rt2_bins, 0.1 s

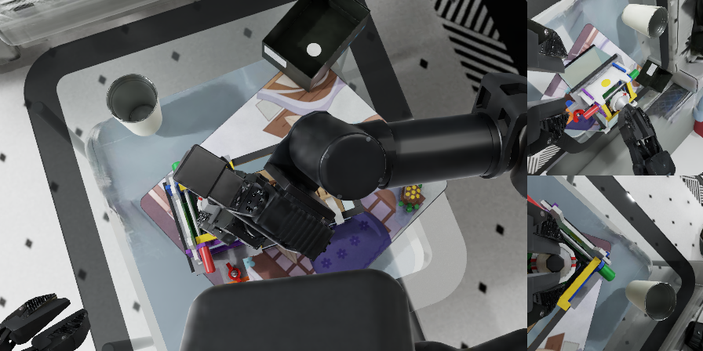R 312 26 226, 38 30 -88, 64 -76 2, 20. L 225 261 265, 35 -77 -53, -62 -61 49, 29. Camera 130 16 1174, 20 -7 -98, -33 -94 0

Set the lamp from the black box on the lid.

0 129 128 128 128 128 128 255 128 128 128 128 128 128 166
